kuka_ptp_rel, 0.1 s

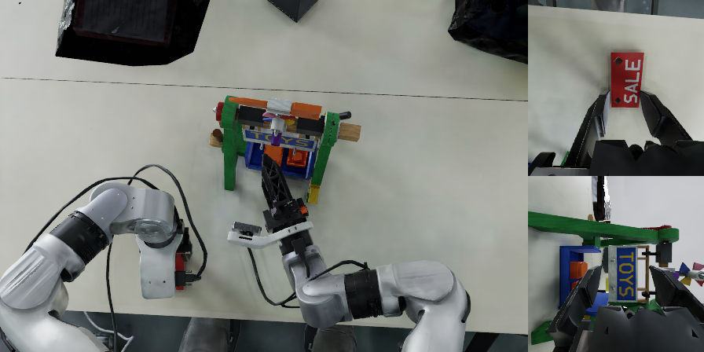R joints -70 -28 94 -22 15 72 -50, 333 32 112, 90 43 -1, 1 0 100, 67. L joints -68 67 -78 7 11 -54 -72, 191 176 12, -26 -2 -97, -12 99 1, 38. Camera 145 19 834, 24 2 -97, 10 -100 0

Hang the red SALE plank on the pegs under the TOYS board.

R: GRIP(67.9)
L: PTP_REL {A1 -0.08, A2 0.18, A3 -0.15, A4 0.18, A5 0.06, A6 -0.09, A7 0.16}
L: GRIP(0.0)
